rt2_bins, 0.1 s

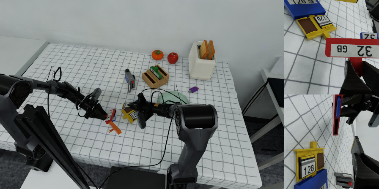R 276 -51 117, 26 90 -34, 32 26 91, 4. L 222 79 68, -17 -78 -60, -91 -10 39, 20. Camera -158 -172 766, 61 9 -78, 16 -99 1

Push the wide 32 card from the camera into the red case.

0 127 129 126 127 129 129 255 128 128 128 128 128 128 255
